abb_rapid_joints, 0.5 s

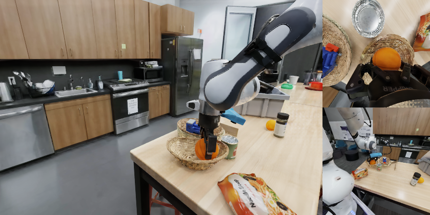R joints 5 -3 8 -142 2 140 -49, 456 103 46, -1 0 -100, -86 50 1, 83. Camera 71 502 400, 84 -44 -31, -47 -88 0
MoveAbsJ [4.6,-3.2,7.9,-142.4,2.4,140.1,-49.0], vmax, fine, tool0;
g_MoveTo 83.2;

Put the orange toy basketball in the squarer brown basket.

MoveAbsJ [4.8,-2.4,8.0,-141.8,1.7,140.6,-47.7], vmax, fine, tool0;
g_MoveTo 43.0;
